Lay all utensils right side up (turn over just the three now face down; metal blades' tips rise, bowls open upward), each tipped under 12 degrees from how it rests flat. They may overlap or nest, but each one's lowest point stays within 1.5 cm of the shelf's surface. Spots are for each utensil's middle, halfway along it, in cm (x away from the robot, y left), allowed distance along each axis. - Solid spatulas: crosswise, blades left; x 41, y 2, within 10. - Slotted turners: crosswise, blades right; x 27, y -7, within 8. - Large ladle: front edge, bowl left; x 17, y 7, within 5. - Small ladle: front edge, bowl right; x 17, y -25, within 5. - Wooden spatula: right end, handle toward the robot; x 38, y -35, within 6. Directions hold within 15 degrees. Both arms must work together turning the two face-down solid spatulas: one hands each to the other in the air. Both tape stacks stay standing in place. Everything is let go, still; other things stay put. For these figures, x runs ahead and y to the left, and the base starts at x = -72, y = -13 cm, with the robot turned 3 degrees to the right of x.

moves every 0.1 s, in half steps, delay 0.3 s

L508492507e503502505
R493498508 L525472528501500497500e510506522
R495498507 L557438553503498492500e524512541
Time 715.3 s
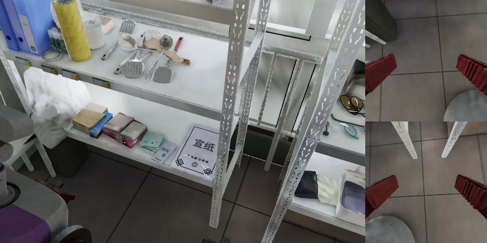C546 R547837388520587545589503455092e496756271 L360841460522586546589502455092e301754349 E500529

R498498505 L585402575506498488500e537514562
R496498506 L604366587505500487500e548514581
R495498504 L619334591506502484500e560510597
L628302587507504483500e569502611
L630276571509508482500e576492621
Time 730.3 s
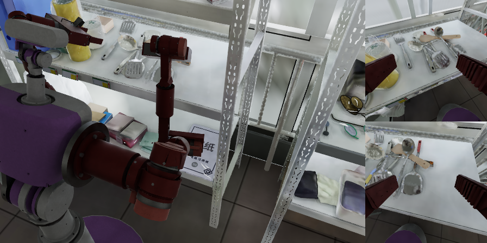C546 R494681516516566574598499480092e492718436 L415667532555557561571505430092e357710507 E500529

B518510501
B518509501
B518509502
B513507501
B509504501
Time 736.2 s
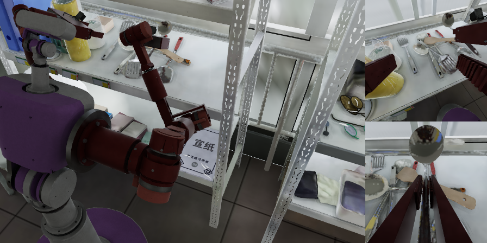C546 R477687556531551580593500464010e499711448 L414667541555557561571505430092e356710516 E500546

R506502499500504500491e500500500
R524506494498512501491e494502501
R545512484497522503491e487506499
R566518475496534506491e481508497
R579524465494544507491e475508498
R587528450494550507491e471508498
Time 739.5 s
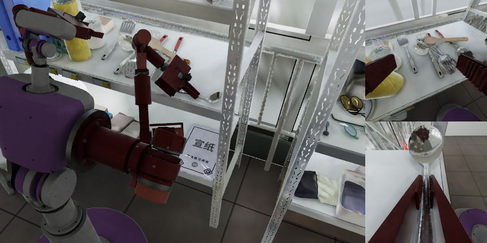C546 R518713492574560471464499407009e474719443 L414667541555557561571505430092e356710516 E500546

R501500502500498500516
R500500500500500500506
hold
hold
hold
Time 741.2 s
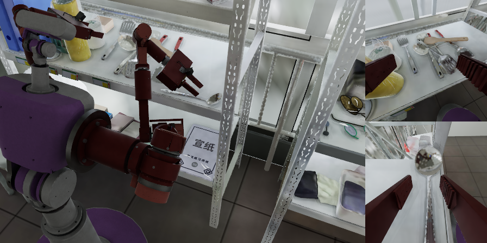C546 R520706494575560472465500406043e475715446 L414667541555557561571505430092e356710516 E500546

R539506618488442523500e517470523
R533504634491434524500e518464525
R522496643497430523500e519462524
R510486646504430520500e519460524
R501474640510434517500e519460522
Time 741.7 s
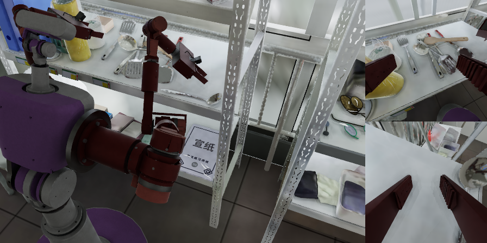C546 R528708522568573500516485402043e477709450 L414667541555557561571505430092e356710516 E500546

R493464623515444513500e518460521
R491460603516454511500e516466517
R492462576514466507500e512474512
R496474541510482502500e505486507
R499490513504494500500e501496502
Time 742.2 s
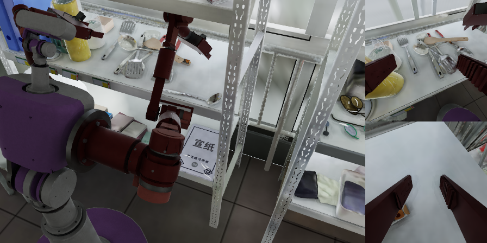C546 R528701557544579542569499428043e482700456 L414667541555557561571505430092e356710516 E500546

hold
hold
hold
hold
R496500502498496501500e503498501
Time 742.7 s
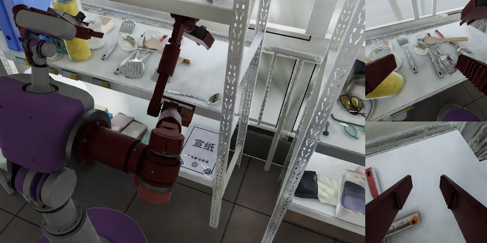C546 R527698563540578549575503434043e484697457 L414667541555557561571505430092e356710516 E500546

R488500503496486500500e511500500
R476500506496474500500e521508497
R466502508495462498500e529512496
R457502506494452496500e537514495
R448502501493444494500e542514492
R444502497493436494500e546512490
R439500490495432493500e548512490
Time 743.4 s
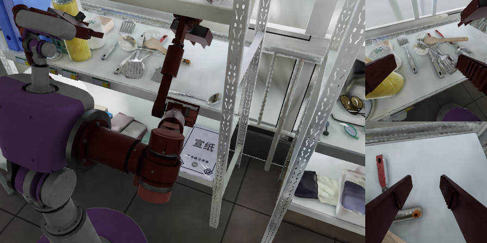C546 R519698564525580555591499459043e489699456 L414667541555557561571505430092e356710516 E500546

R437498482498432490500e547514488
R438498475500434489500e546514486
R442498469502436490500e544512487
R450498467502442490500e540510487
R460498470503454492500e533506490
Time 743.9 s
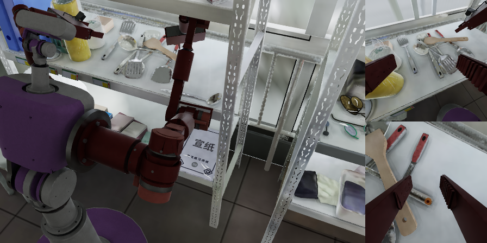C546 R502698561495581558597489523043e501702454 L414667541555557561571505430092e356710516 E500546

R471498474504466494500e525506491
R484498483501480497500e514502496
R495500493500494500500e504498498
hold
hold
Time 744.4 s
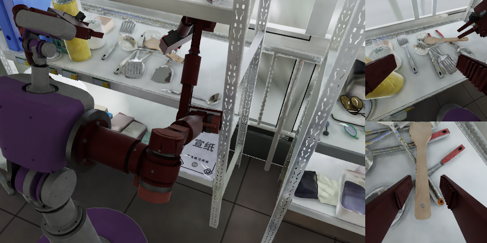C546 R492698554477581555579482558043e509704451 L414667541555557561571505430092e356710516 E500546

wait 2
R500506500499498498506
R500514500499496498506
R499516498
R501518497
R502520499
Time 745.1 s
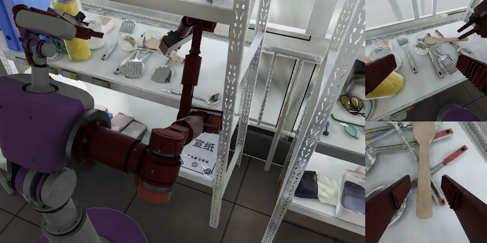C546 R492700553477581554578482560049e509706451 L414667541555557561571505430092e356710516 E500546

R500520500
R500522500
R500522500
R500518500
R500512500
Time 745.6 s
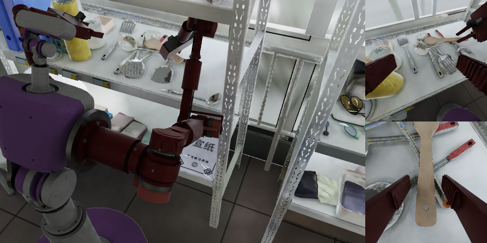C546 R492705553477581554578482560049e509708449 L414667541555557561571505430092e356710516 E500546

R502504499500498500460
R500500500500498500460
R500500500500500500472
R500500500500500500472
R500500500500500500472
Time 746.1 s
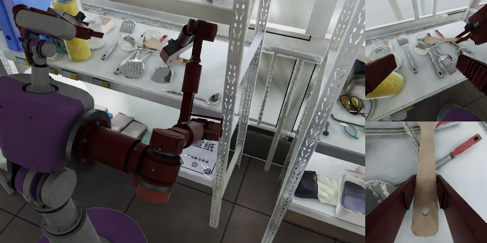C546 R492708553476581554577482561029e509711448 L414667541555557561571505430092e356710516 E500546

R509496496
R516494493
R516494493
R509478496
R502462499
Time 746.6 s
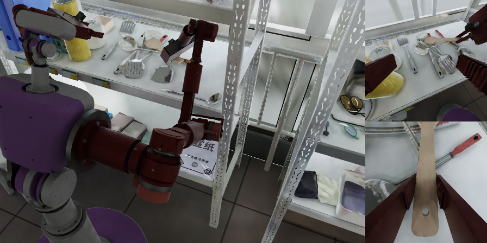C546 R494708552476581554577482561029e510710448 L414667541555557561571505430092e356710516 E500546

R500456500
R500456500
R498474501
R500492500
hold
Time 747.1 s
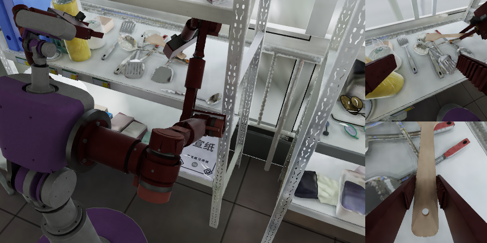C546 R496699552477581554577482561029e512706450 L414667541555557561571505430092e356710516 E500546

hold
R503502501502504499490e497504499
R513506501501512497490e490510498
R528510499501522497490e481516497
R540514497501532497490e473524494
R555518491501542497490e465528491
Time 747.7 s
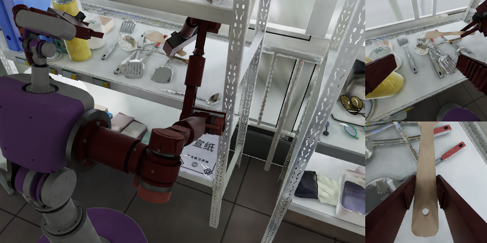C546 R497699552480581555579481558029e510706450 L414667541555557561571505430092e356710516 E500546

R566516482503550497490e460534489
R576516473503556497490e457536486
R581516462504558498490e456536485
R587516448506560499490e454536481
R586516438507560501490e454534481
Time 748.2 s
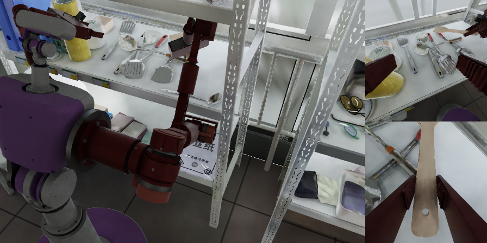C546 R514703548507580559596477519029e502714447 L414667541555557561571505430092e356710516 E500546

R578514430505556502490e457528482
R569512428504550500490e462524484
R559510435504542500490e469520485
R543510448503532501490e477514488
R521506469502518499490e486508493
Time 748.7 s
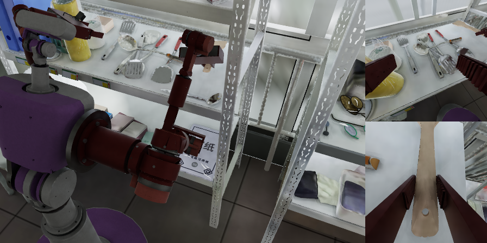C546 R536706531538577551591478465029e491721443 L414667541555557561571505430092e356710516 E500546

R506500489502506499490e494504496
hold
hold
hold
hold
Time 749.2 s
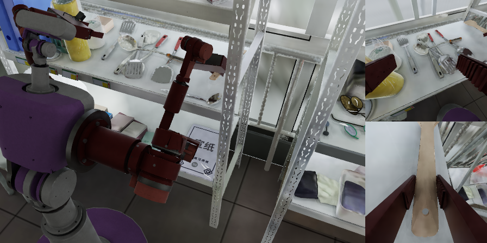C546 R542708524546576546585479451029e487725441 L414667541555557561571505430092e356710516 E500546

R501508502
R501516502
R500518500e542514486
R500518500e553514485
R504516498
R502512499
R498508501498500501516e520502496
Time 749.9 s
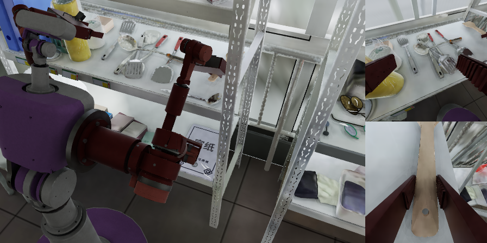C546 R542711524546576546584479451029e490727439 L414667541555557561572505430092e356710516 E500546

R500502500498500501516e522498499
R502498499500500500509
hold
hold
hold
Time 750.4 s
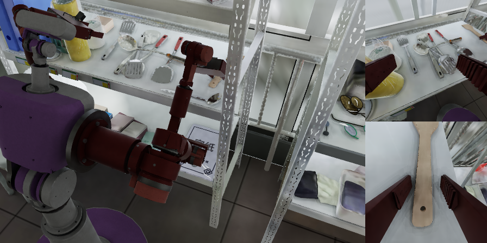C546 R542713524545576546584479451045e495727438 L414667541555557561571505430092e356710516 E500546

R500474500
R500450500
R484448498
R468458492e520478515
R478478495e522488505
R497492499
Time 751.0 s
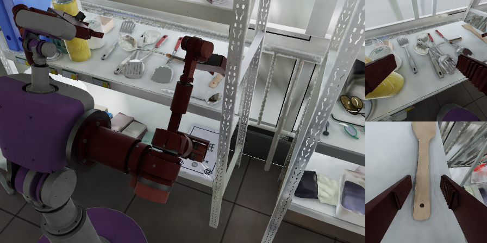C546 R541706524546577545584480450045e496725440 L414667541555557561571505430092e356710516 E500546

hold
hold
R498500505497498499500e501496502
R489502520493488499500e503490507
R479506538491474500500e504484514
R469510553487462499500e505476517
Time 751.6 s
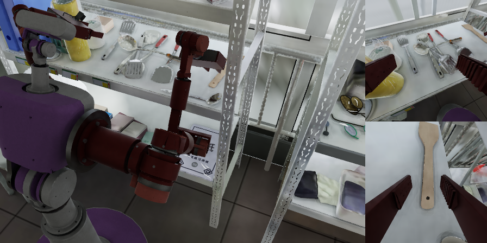C546 R536703524544577545586479453045e498721443 L414667541555557561572505430092e356710516 E500546

R457512565483452501500e508466523
R447512572483444501500e508460527
R437510574484438503500e508456529
R425508573485432505500e508450529
R417502570490428507500e509446529
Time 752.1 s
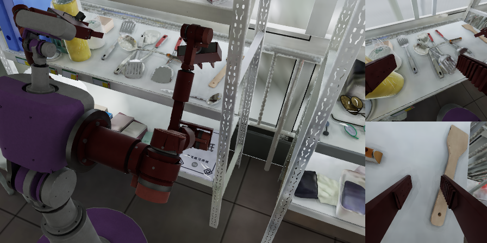C546 R527707538527584548596475491045e500715447 L414667541555557561571505430092e356710516 E500546

R411498561493428510500e508446527
R410490553499430512500e507444525
R408482545504434514500e506444524
R409476536506438515500e505446522
R416470528509442516500e504446520
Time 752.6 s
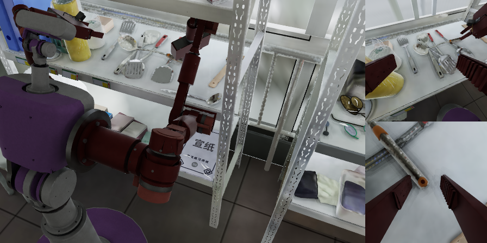C546 R502708557483588545577483562045e503700455 L414667541555557561571505430092e356710516 E500546

R426466520511450515500e505452515
R437466515513460514500e503458512
R448468510510468513500e501466508
R461476506509478509500e501472506
R478484505506488504500e500486504
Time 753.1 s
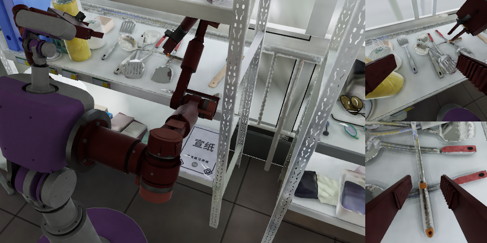C546 R483701563454580538544484588045e504689459 L414667541555557561571505430092e356710516 E500546

R492494501e499492503
hold
hold
hold
hold
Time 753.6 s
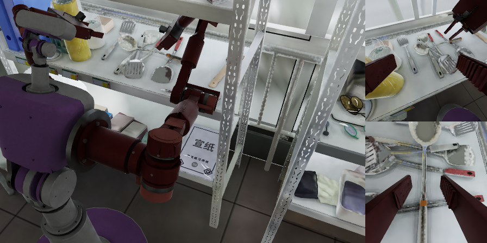C546 R478698564446577535535482592045e504685460 L414667541555557561571505430092e356710516 E500546

R498510501500500500488
R496522502500500500488
R498516501
R496516502
R495522504
R498514501
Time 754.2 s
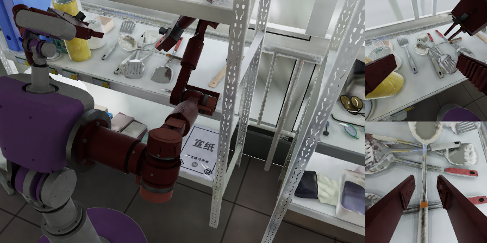C546 R477701564446577535535483592034e503687459 L414667541555557561571505430092e356710516 E500546

R498514501501502502500e513510494
R495524502e514514492
R498516501
R503514501
R500518500
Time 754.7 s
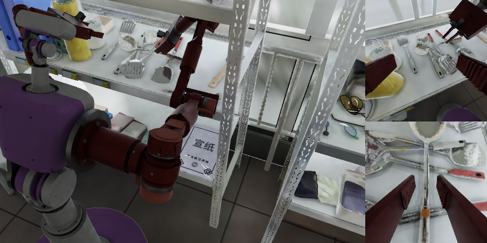C546 R475706565446576536535482592033e504690458 L414667541555557561571505430092e356710516 E500546

R500522500
R502522499
R502516499
R500512500
R500506500500500500466
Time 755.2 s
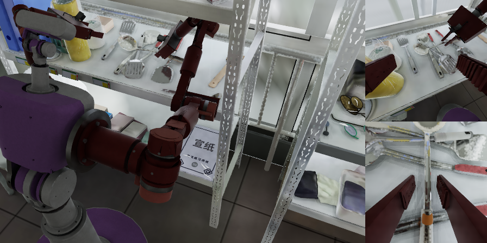C546 R475711565446576536536482592033e504693457 L414667541555557561571505430092e356710516 E500546

R500500500500500500466e511496500
R500498500500500500490e511494500
R503500501499500498490
R503500501500500500490
R500484500
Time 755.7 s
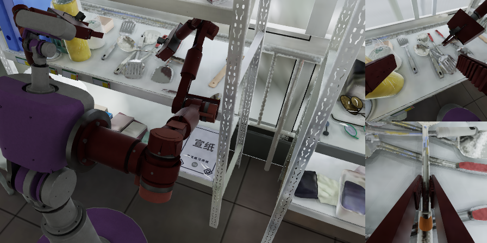C546 R474712565445576535535482592011e505694457 L414667541555557561571505430092e356710516 E500546

R500470500
R501454502
R501442502
R500464500
R500490500
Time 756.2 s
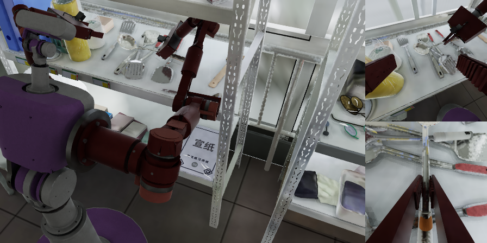C546 R475707565446576536535482592011e506692457 L414667541555557561571505430092e356710516 E500546

hold
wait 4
R501496497499502498490e502502499
R497490493501506497490e508512494
R488486483504508498490e516530486
R475486469503510497490e522540480
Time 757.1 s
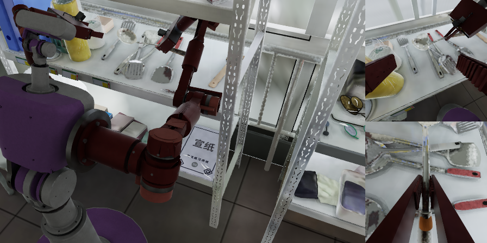C546 R476702565446576536536482592011e507689458 L414667541555557561571505430092e356710516 E500546

R458490451503510497490e525548473
R437496432503506497490e530554469
R417510412e530554465
R407524394499496498490e530552463
R410532385497492499490e528548464
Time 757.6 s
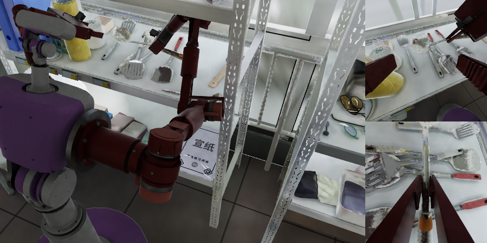C546 R465698554451576542544479588011e512698453 L414667541555557561572505430092e356710516 E500546

R419534387496492500490e523540468
R437532407494492501490e515530476
R464520444496494500490e509516485
R488508479e504506494
R498500496
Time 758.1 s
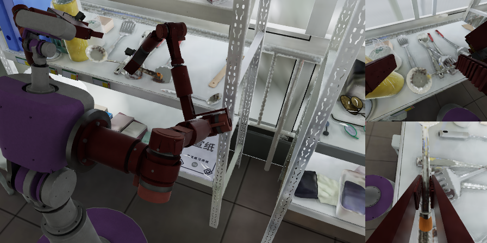C546 R442706526449578537538483591011e518709445 L414667541555557561572505430092e356710516 E500546

hold
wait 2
R500510500
R500520500
R500524500
R498524501
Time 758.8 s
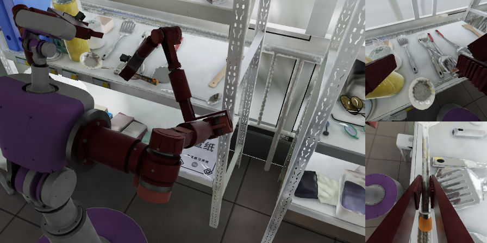C546 R441708523449578536538483591011e518712443 L414667541555557561572505430092e356710516 E500546

R500520500
R500514500
R500508500502500499517
R500502500502502499517
R500500500500500500506
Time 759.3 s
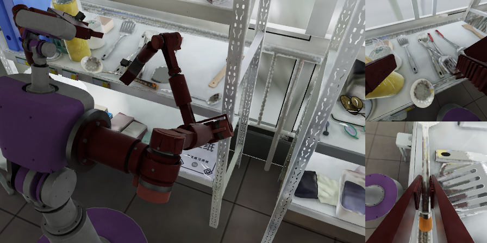C546 R441713523449578536538484591011e519714441 L414667541555557561572505430092e356710516 E500546

hold
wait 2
R500474500
R502450499
R481448497500500500517
R463456495500500500517
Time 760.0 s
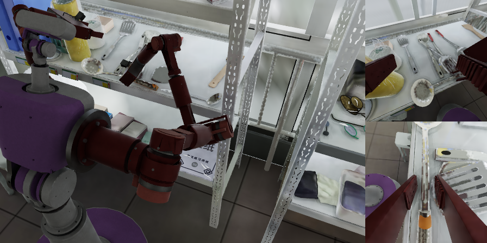C546 R442710523449578536538483591027e518713442 L414667541555557561572505430092e356710516 E500546

R476476495
R493492499
hold
hold
R504500509500504500500e500500500
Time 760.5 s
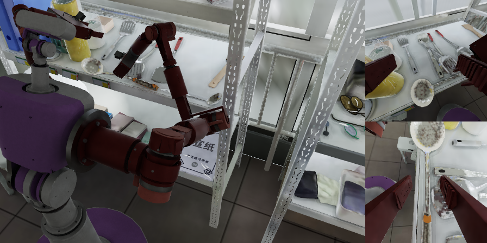C546 R436702522449578536538483591044e515709446 L414667541555557561572505430092e356710516 E500546

R514496537499518503500e495498502
R530492572499532507500e488494507
R546490600500544509500e483490512
R561490617500556509500e478486514
R576490628500564511500e472484517
R592494630499568513500e469482518
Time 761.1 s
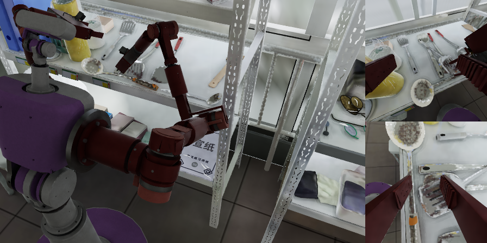C546 R445702540458576549564487576044e512707448 L414667541555557561572505430092e356710516 E500546

R603500623501568513500e469480518
R608504612502568510500e469480518
R608508596504564509500e466478517
R603510579505558507500e469480514
R592514564504552505500e471480513
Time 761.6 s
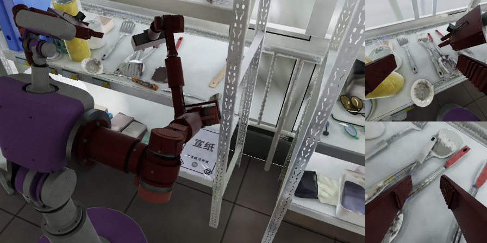C546 R473703573489573568598496520044e505703452 L414667541555557561571505430092e356710516 E500546

R578512548506542504500e474482511
R561510534505532502500e480486509
R544508524503524501500e484488507
R524504514502512499500e489492505
R508500503e496498502
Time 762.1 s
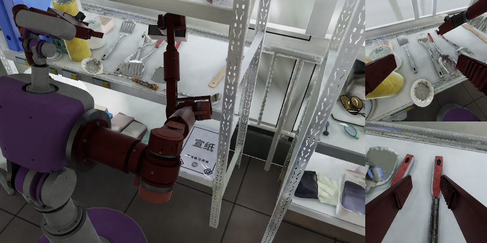C546 R494706587514570570598500480044e499699455 L414667541555557561571505430092e356710516 E500546

hold
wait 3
R499514503e498506496
R501544502e500522491
R502550499e501526488
R502526499e501512493
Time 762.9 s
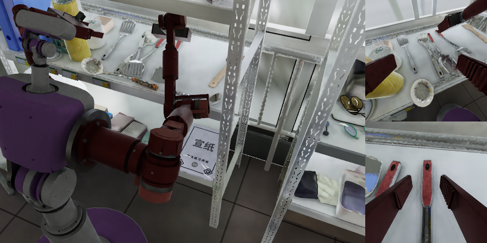C546 R497708589518569570597500475044e497699456 L414667541555557561571505430092e356710516 E500546

R500504500
hold
hold
hold
R500502500
